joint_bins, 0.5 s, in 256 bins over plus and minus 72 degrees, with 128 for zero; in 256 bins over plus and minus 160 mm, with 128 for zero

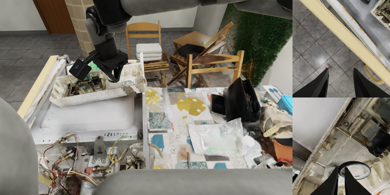R joints -100 2 -80 -85 12 26 -78, 436 155 352, 5 -8 -100, 69 73 -3, 9. L joints -70 96 -52 -97 33 40 -72, 415 483 430, 27 -21 -94, -62 -78 0, 36. Torso joints 700. Base. Camera 66 58 649, 69 -1 -72, -1 -100 1

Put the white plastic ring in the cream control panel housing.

131 126 125 129 127 129 131 0 128 128 128 128 128 128 128 103 128 128 128 128
